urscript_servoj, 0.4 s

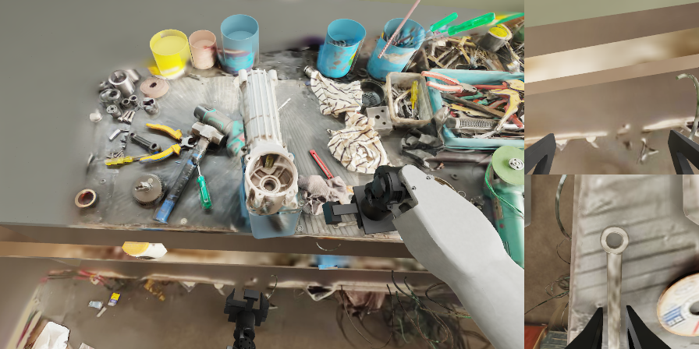R joints -100 -12 96 52 -7 -27 93, 748 23 15, 0 0 -100, 97 23 0, 18. L joints -6 8 0 -98 -1 41 1, 595 279 -403, 77 6 -63, -3 -99 -13, 89. Torso joints -415. Base. Camera 508 231 686, 44 4 -90, 12 -99 1
servoj([-1.7380, -0.2026, 1.6669, 0.9129, -0.1302, -0.4698, 1.6278]) # right
rq_move(204) # right
servoj([-0.1012, 0.1393, -0.0028, -1.7038, -0.0095, 0.7170, 0.0172]) # left
rq_move(2) # left
set_torso([-0.415])
set_base([0.000, 0.000, 0.0000])

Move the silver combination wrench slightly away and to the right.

servoj([-1.7858, -0.1994, 1.6608, 0.8840, -0.1302, -0.4565, 1.6700]) # right
rq_move(255) # right
rq_move(3) # left
